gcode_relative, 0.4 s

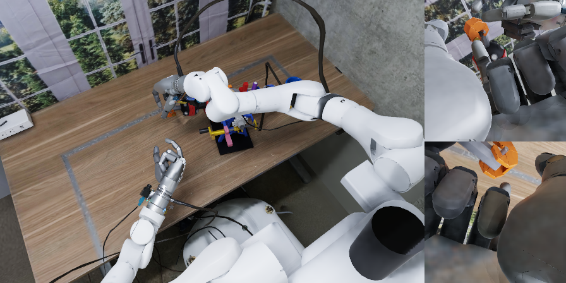R 579 102 249, -4 19 -98, -96 26 9, 36, tips -61 -131 237, -58 -177 237, -24 -130 145, -1 -129 144, 15 -131 138. L 493 161 200, 99 -1 16, -9 -87 48, 33, tips -56 148 222, -57 189 222, -26 152 124, -7 162 127, 13 158 114. Camera -15 290 1093, 42 -27 -87, -54 -84 0

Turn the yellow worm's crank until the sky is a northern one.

T1 G91 G1 X-2.7 Y-10.5 Z54.0 A0.0 B0.0 C0.0 S39.3
T2 G91 G1 X-7.2 Y-2.0 Z2.7 A-2.2 B3.3 C-0.4 S33.9
